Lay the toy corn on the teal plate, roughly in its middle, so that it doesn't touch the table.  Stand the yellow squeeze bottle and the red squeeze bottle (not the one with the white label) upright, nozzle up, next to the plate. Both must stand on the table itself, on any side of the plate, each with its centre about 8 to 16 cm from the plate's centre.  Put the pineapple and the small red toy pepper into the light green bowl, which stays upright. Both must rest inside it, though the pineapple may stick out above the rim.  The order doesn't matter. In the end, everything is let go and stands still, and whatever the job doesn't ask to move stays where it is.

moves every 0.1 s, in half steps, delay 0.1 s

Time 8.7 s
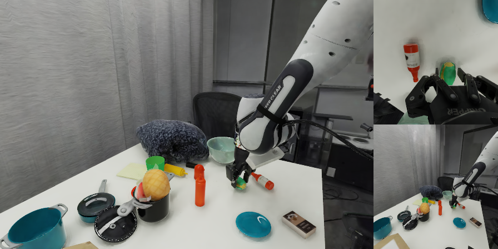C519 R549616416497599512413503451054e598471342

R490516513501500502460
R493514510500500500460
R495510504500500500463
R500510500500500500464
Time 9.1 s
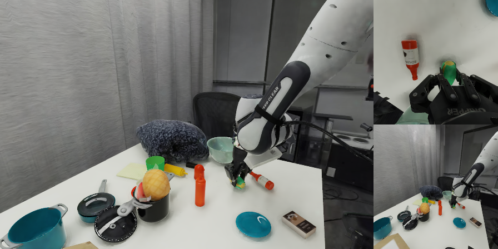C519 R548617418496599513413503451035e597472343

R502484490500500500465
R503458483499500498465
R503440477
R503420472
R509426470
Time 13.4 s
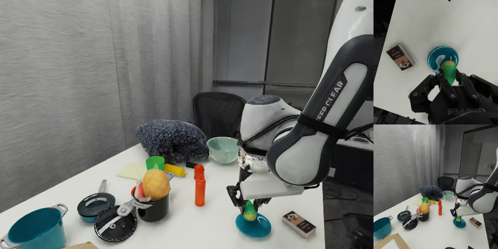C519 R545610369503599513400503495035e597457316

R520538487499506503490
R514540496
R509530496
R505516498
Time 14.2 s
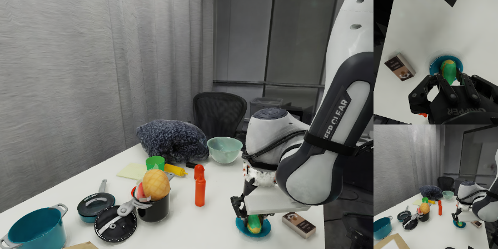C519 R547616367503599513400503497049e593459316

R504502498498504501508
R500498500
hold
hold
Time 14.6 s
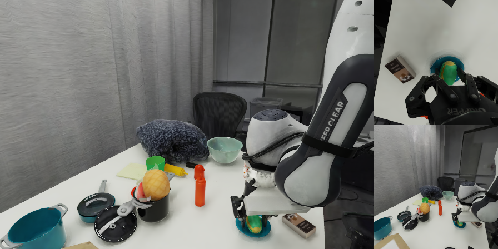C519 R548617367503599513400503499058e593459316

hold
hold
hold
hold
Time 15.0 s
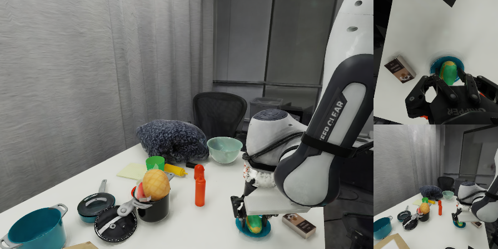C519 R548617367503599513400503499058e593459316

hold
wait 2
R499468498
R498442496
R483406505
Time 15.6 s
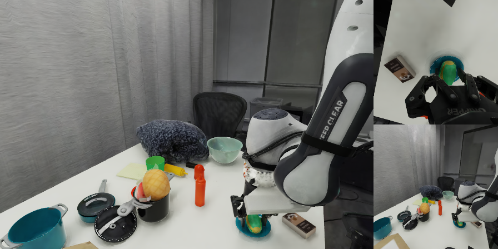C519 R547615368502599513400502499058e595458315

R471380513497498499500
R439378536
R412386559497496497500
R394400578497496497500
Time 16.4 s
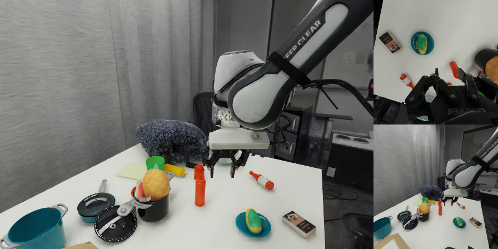C519 R522582384497599511400497496058e601454315

R418510561495500494500
R447548543497500493500
R468574527497500493500
R484568514499500492500
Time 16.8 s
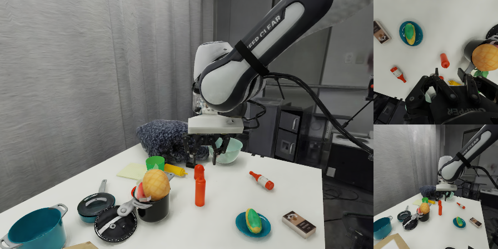C519 R512582392497600509400497496058e594459318

R491550509499500494500
R492528506
R491516504
R493512503
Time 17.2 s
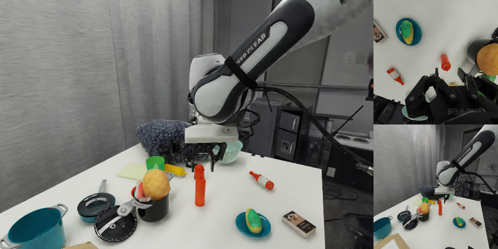C519 R512587392499600509400499496058e591462320

R495514502
R496514502
R498512501
R498508501
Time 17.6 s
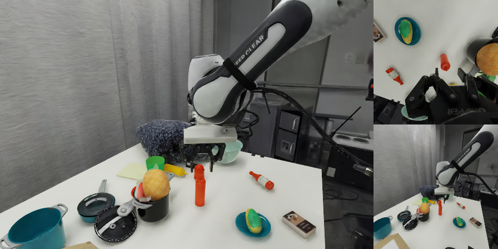C519 R511588393499600509400500495058e590463320

hold
hold
hold
R501496497
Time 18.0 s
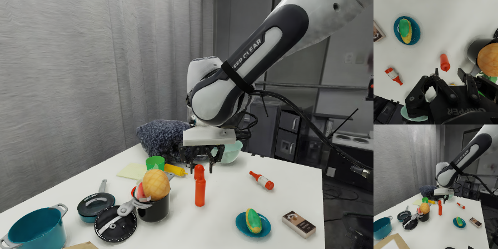C519 R511589393500600509400500495058e589464321

R503498497
R503498497
R503498497
R503498497
R503498497
R503498497
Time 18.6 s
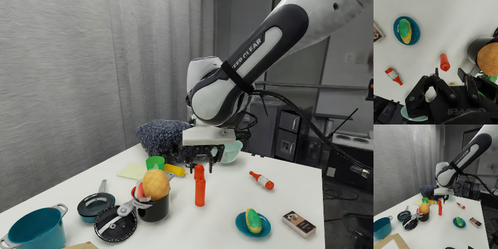C519 R511589393500600509400500496058e589464321

R499518503
R496536511
R495554513
R492568517
R489572520
R489570520
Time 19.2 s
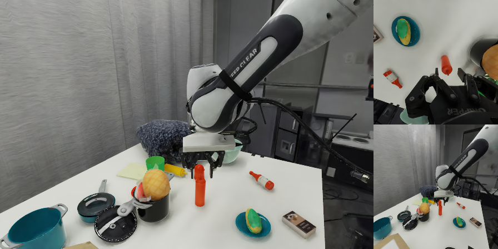C519 R511596393501600508400501497058e587467322

R490560517
R493550514
R492532512
R491518510
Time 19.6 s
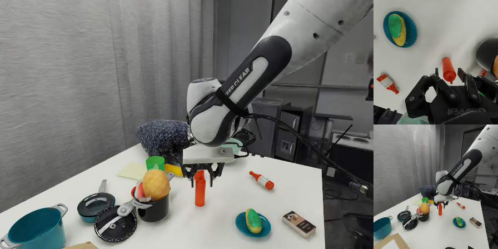C519 R512603394501600508400501498058e584470324

R490510511501498502460
R490506511499498503460
R491506510499498503460
R493508510501496502460
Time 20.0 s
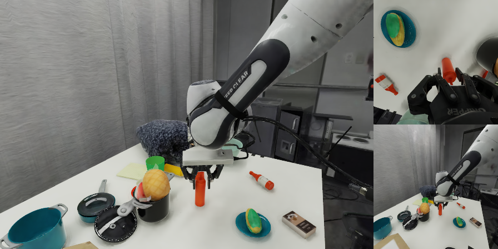C519 R511603394501600508400501498036e583471324

R495508509501496502464
R496508506501496502473
R504482500501498502474
R510456493500498500474
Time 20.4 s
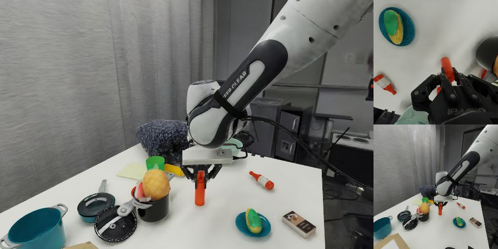C519 R510604395500600509400500497026e583471325

R515438489
R520420487
R524430485
R529448483
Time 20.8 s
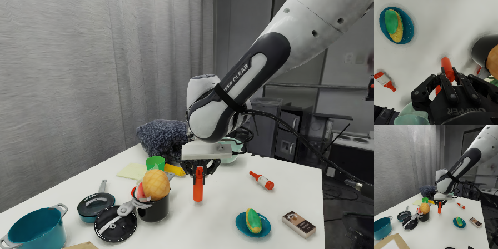C519 R509597396498600509400498496026e585469324

R531468482
R533480481499500494490
R531484482499500494490
R529482483
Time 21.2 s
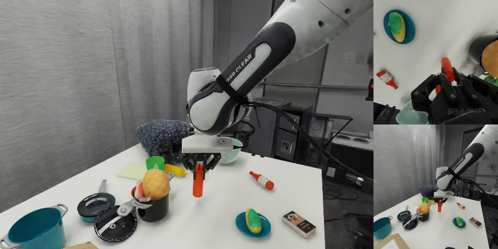C519 R510596395498600508400498497026e587467323

R524480485
R517482488
R510488493
R504496498
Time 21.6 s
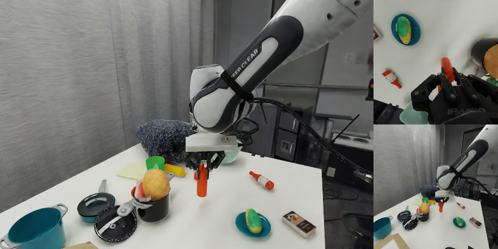C519 R513593393499600508400500495026e588465322

hold
R497506503
R495506504
R495504504
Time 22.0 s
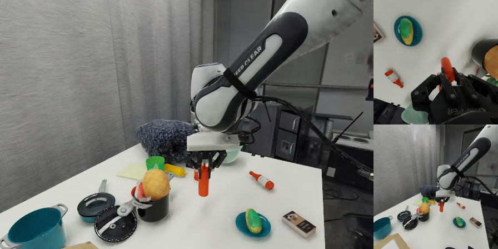C519 R513593393500600508400500496026e589464321

R495504504
R495504504
R495504504
R495504504
R495504504
R514506487
R534506467
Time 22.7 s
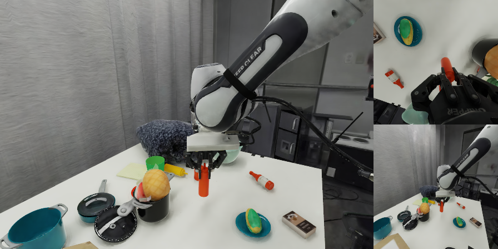C519 R514593393500600508400500497026e589464321

R551514451
R564514441
R552526450
R539536465
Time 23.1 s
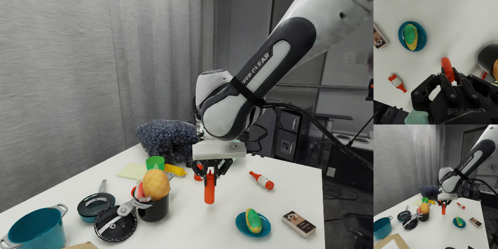C519 R520598387502600508400502497026e590463320

R523538479
R510536489
R501524493
R497514497
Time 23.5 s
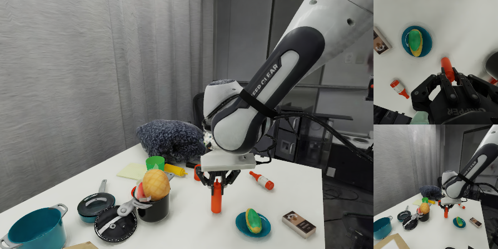C519 R523603385502600509400503496026e590463320

R495506498
R497504497
R497504497500500504536
R497506497500500504536
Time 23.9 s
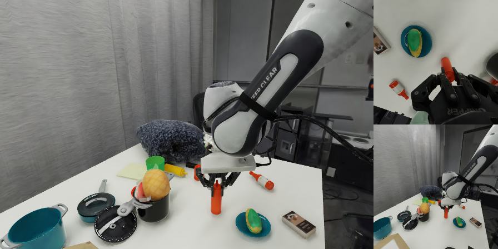C519 R523603385502600509400502496026e589463320

R498506496500500504535
R498504496499502503528
R499500498499502503519
R498498501499502503510
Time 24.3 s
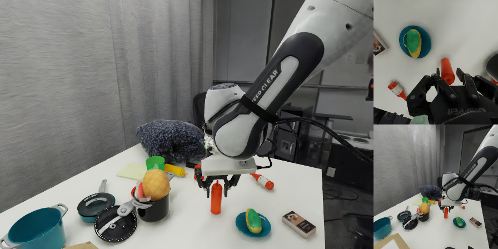C519 R523605384501600509400501496060e589464320

hold
hold
hold
hold
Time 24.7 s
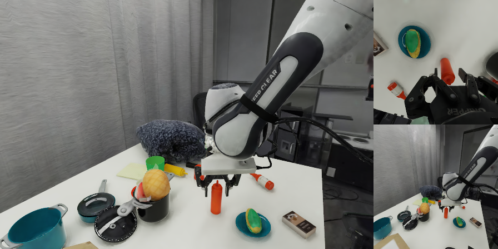C519 R522604385500600509400500497062e590463320

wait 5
R502472499
R502446499
R503430507
R508424514
R514438522506486499500
R516456530513476501500
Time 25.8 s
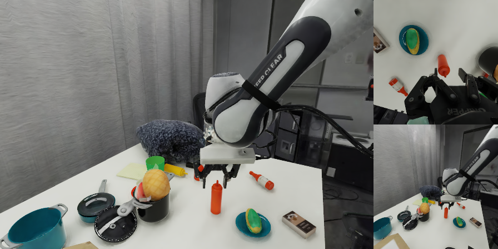C519 R520595387496599510400496496062e593460319

R516478552527460506500
R516494576540448511500
R517504597549436516500
R518510610552428518500
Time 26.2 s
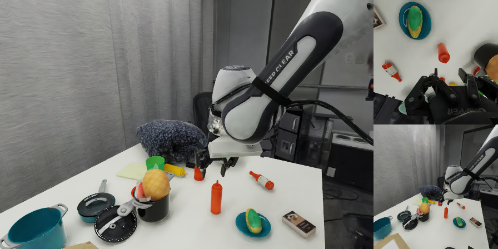C519 R521592397485596524404492473062e596459321

R514516614554426518500
R509522614554426518500
R499526597546434515500
R491532578539442513500
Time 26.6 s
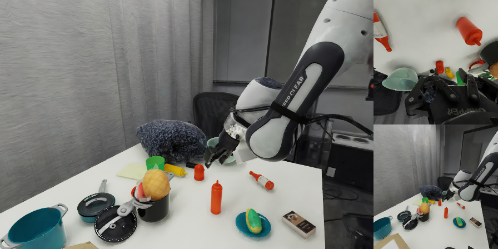C519 R524592414463584541421495439062e599463332

R479536560526460510500
R467540550516472506500
R455550542508484503500
R447556539503488501500
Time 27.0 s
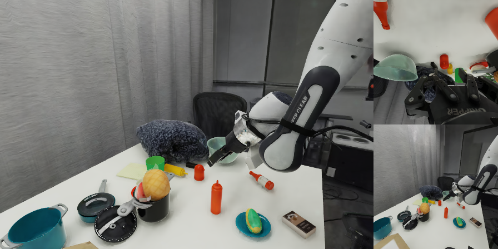C519 R523595422453577543432499427062e601470343

R457546530502492499500
R470536520502494499500
R482528514
R487520510
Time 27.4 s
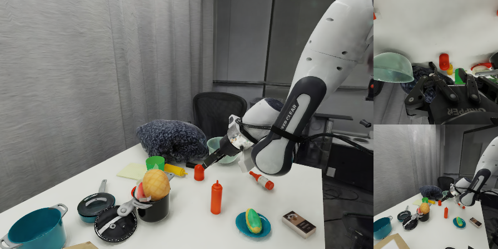C519 R519599424452576543433499426062e599474347

R490518507
R492516506
R494516505
R497514503
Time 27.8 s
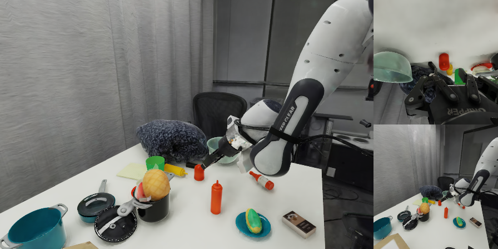C519 R518600425451576543434500425062e598476348

R499508503
hold
hold
hold
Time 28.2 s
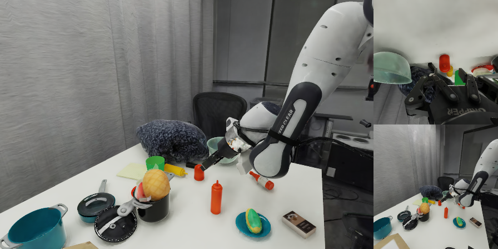C519 R518602426451576542435501424062e598477348

hold
hold
hold
hold
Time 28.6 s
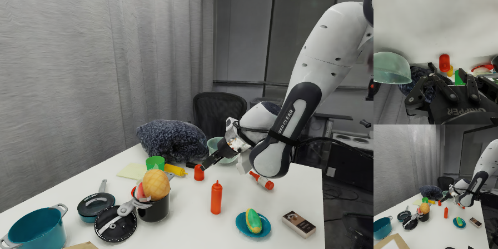C519 R518602425451576542434500425062e598477348

hold
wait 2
R490514513
R478530525
R467548534
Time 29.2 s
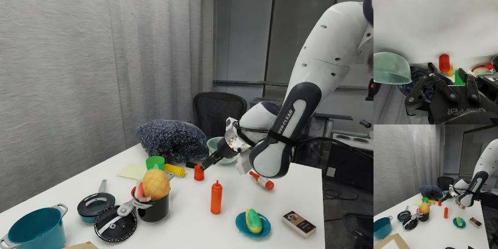C519 R517602426452577542434500425062e597479349

R457562541
R457566537
R461566530
R470548522
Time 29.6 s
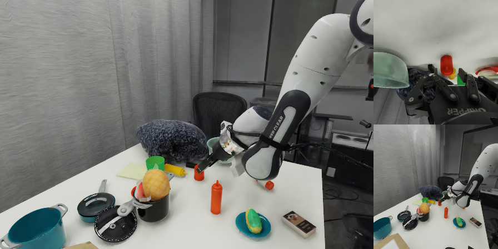C519 R513608430452577542434501425062e595484351

R481532515
R487520510499500503460
R490512507498500501460
R492510506498500501460
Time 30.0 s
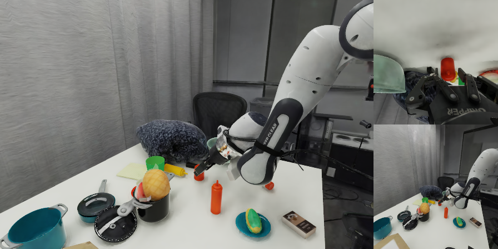C519 R512611432452577543434501424049e593488353

R493512503498500501460
R495512502498500501460
R499512503498500501460
R507484506498502501460
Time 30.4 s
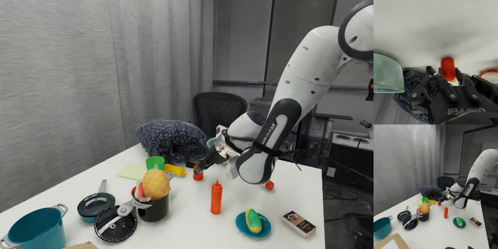C519 R510611432452577542434500424040e593488353

R513454510
R516434512
R519414513
R518424505
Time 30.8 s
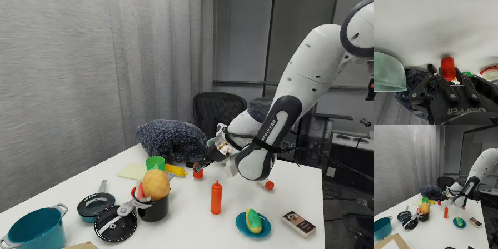C519 R511607435451576542433499425040e596487354

R518446496
R518468486
R514482478
R514486478
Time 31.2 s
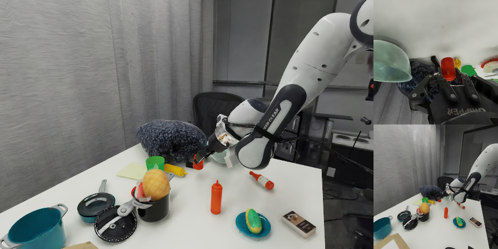C519 R511602437451576543433499426040e598483354

R515486480
R515484485
R513486490
R509490496
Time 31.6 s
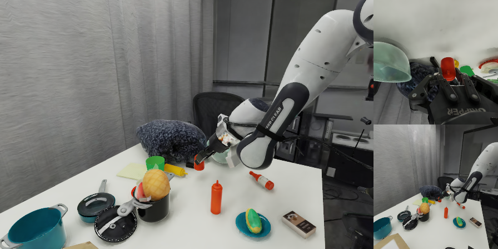C519 R512601435452577542434499425040e599482353

R506496499
hold
R499504503
R498504505
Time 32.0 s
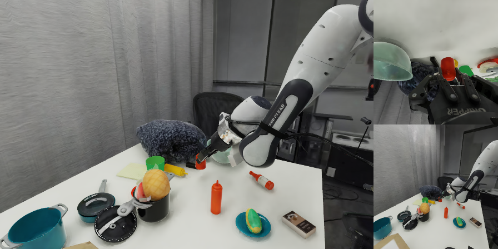C519 R513600434452577542434500425040e600480352

R498504505
R496504506
R496504506
R495502504
R495502504
R495502504
R506482519496514500490
R519464533488528499490
R543434562478556495490
R559408579469576494490
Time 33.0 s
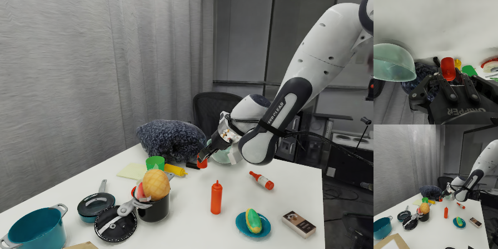C519 R517598439458580543427498432040e600478350

R571394591464588494490
R578392597461594496490
R582404599461596496490
R581418602462596497490
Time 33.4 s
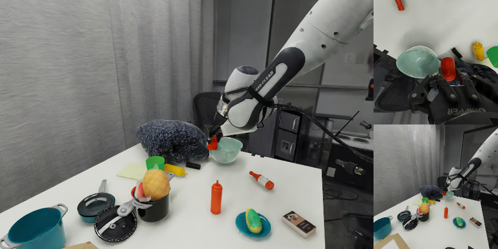C519 R531583455484590541404495472040e599473346

R563452592466588498490
R544486583469582499490
R522546573473574499490
R508594567475570498490
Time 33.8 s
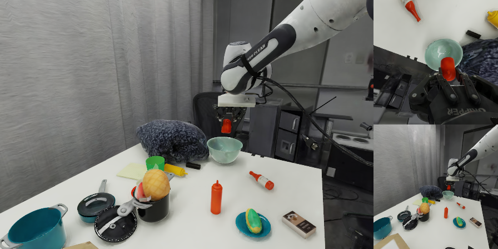C519 R546573467503596527401499515040e598478349

R493628558483548501490
R483642551491528504490
R479642540496514506490
R477634532499510507490
